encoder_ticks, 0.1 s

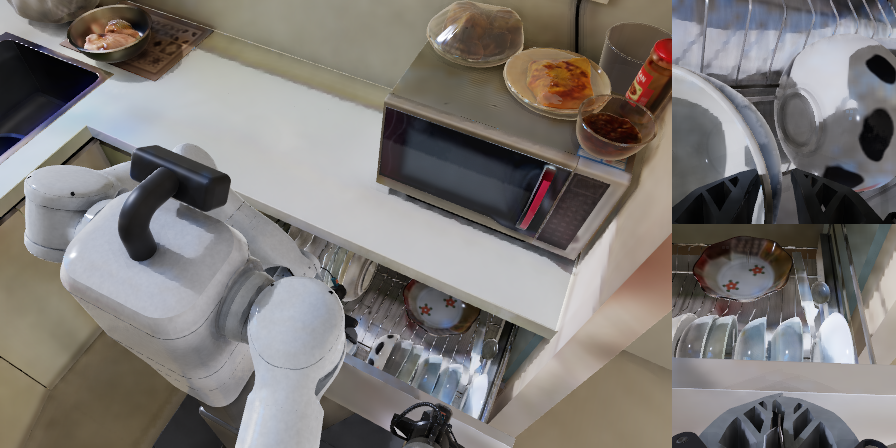R joints 5 71 -53 -122 36 2 17, 120 -411 -60, 71 0 -70, 0 -100 0, 0. L joints 31 -83 34 -79 -149 -3 19, 236 -163 -210, 0 -56 -83, 0 -83 56, 17. Camera -205 -362 951, 52 28 -81, 47 -88 0
2104,2854,1442,657,2458,2074,2242,0,2406,1107,2429,1151,356,2014,2268,17

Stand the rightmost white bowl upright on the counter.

2110,2859,1429,676,2447,2045,2247,0,2412,1096,2428,1163,355,2014,2268,0
